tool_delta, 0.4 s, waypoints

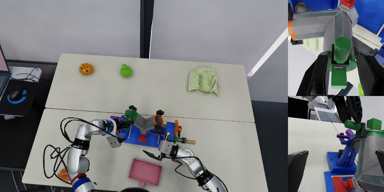R 21 899 252, -91 12 39, 35 -24 91, 81. L -77 897 323, 62 73 30, -77 64 2, 28. Camera 1109, 0 88 47, 100 0 0

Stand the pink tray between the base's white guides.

R500500500500500500501 L524498472502503495502
